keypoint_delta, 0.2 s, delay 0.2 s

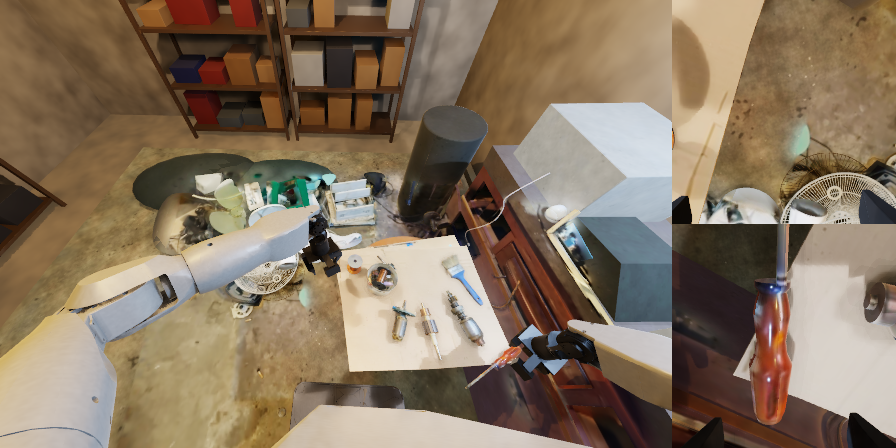R 551 794 92, -1 100 0, -53 0 85, 54. L -38 744 345, 11 97 -22, -89 0 -45, 74. Base. Camera 907, 0 82 58, 100 0 0

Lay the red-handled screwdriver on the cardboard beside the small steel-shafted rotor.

R509499499502500495499501504 L500500500496500498504500502 B500500500
